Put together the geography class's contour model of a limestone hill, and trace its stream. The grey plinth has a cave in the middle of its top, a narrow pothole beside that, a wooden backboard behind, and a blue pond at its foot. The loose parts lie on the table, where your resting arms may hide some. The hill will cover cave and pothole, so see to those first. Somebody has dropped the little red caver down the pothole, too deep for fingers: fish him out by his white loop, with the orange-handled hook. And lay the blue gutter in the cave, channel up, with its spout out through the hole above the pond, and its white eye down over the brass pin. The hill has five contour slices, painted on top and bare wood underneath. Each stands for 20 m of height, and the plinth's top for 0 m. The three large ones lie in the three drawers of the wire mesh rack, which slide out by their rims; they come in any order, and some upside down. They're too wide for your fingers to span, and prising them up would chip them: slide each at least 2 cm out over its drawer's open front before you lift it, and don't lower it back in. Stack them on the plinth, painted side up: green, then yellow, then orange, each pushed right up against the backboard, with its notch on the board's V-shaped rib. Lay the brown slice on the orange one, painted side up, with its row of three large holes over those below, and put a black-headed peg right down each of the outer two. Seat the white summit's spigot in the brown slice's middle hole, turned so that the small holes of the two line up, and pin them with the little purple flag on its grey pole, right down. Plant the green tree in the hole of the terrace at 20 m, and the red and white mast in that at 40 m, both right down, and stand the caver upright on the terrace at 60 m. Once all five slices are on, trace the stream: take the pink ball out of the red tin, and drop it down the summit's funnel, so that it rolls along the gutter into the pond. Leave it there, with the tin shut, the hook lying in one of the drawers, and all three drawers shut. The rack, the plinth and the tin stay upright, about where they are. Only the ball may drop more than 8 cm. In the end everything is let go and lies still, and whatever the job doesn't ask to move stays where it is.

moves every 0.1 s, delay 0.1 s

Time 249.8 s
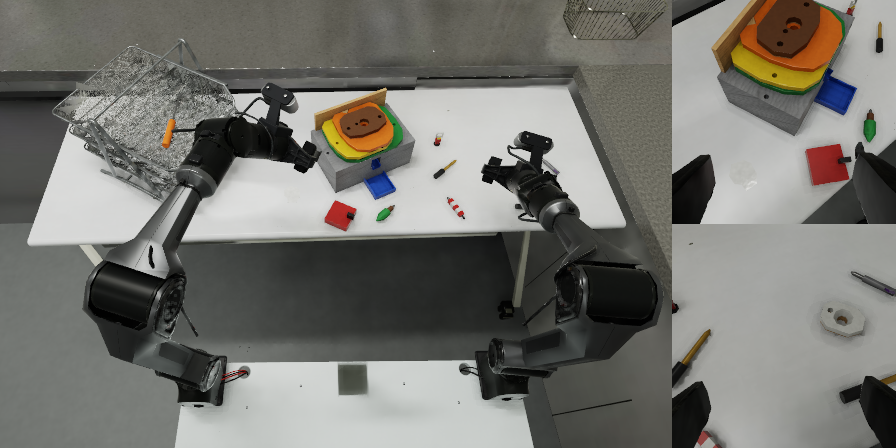C561 R602689390521569570594505467088 L484661383542573554582495443084

R533512518497514500500 L476507477504491503500
R526507511497511499500 L482509486503493504500
R528507509497512499500 L482508487504493503500
R532508511496513498500 L480508484506493503500
R537510514495516498500 L477507479507492503500
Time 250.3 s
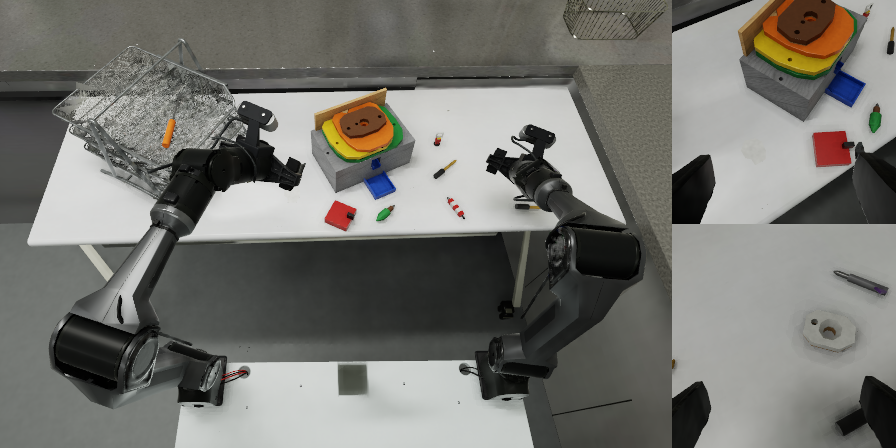C561 R610697399528572564589505455088 L476657372536569563588497452084

R530503507496513498500 L483509489505494503500
R531502506496513498500 L483508490506494502500
R534502509496514498500 L480507487508494502500
R536505511496516498500 L477506484509493502500
R530500504496513498500 L482507492507494503500
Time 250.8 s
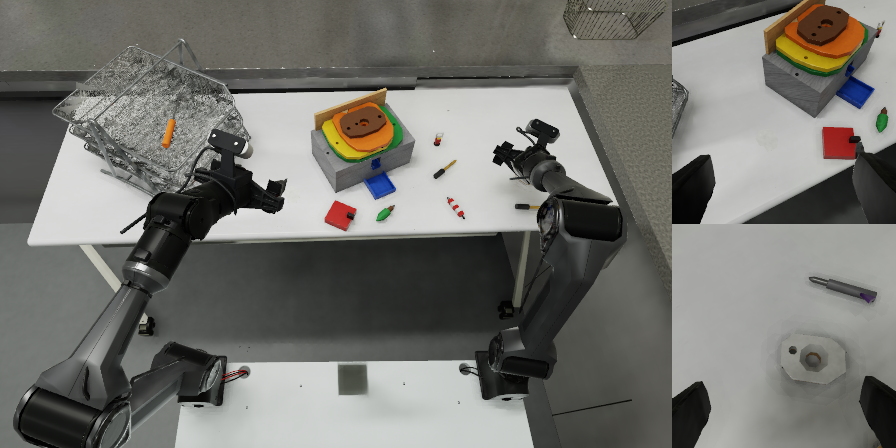C561 R620706408536576554581503442088 L468654359532560573592498461084

R521491496498509498500 L484507496507494502500
R514483491499506497500 L485508498507495502500
R511479490500504497500 L487508499506496502500
R510479490500504496500 L489508502505497503500
R510479490500503496500 L490509505504497504500
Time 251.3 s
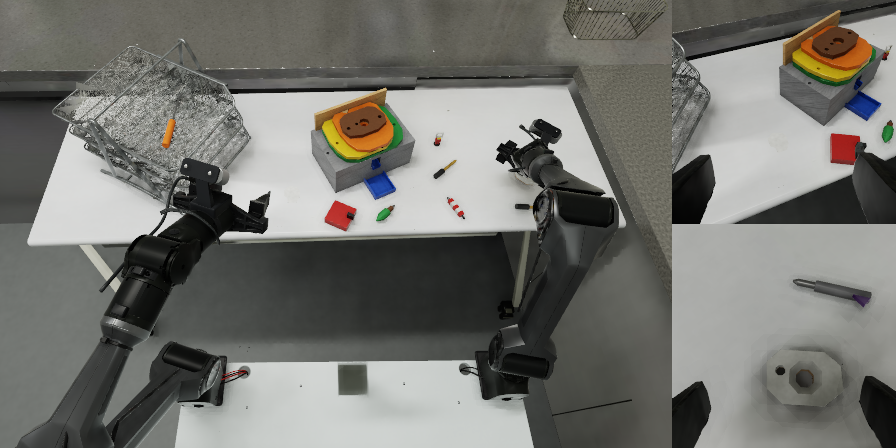C561 R624711411538578550577503436088 L462651351529550581594498467084

R510479490500503496500 L492509507503497504500
R509480492500503497500 L493510509503497505500
R506486494 L495511512501498505500
R503493496 L498511515500499505500
R501497499 L500511516499500506500
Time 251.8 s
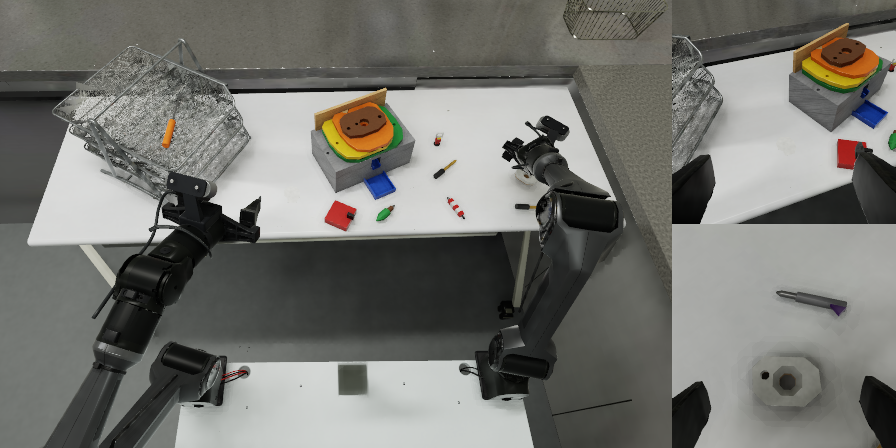C561 R626706408542577548575501434088 L459650347527546585596498471084

L501512516499500506500
L501512516499500505500
L502512516499500505500
R499504500 L501510513499501505500
R499507500 L501509510499501504500
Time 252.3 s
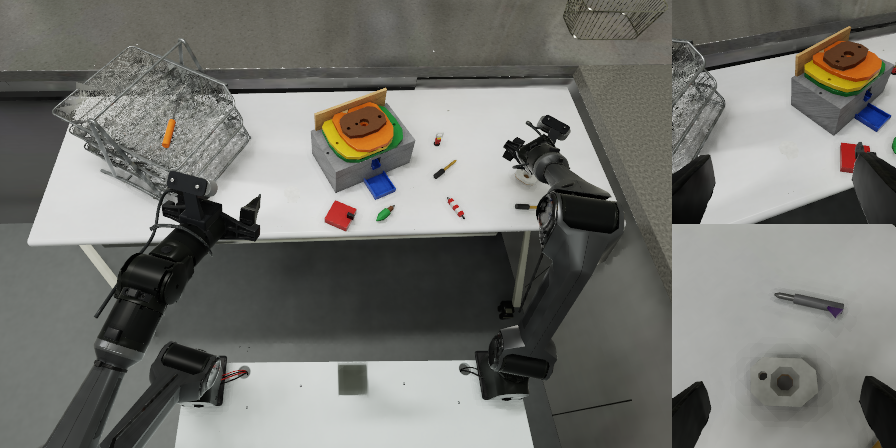C561 R626705408542577548575500434088 L459651349526545586596500471084

R499509501 L500506506499500503500
R499510501 L500503503
R498510501
R497509501
R497508500
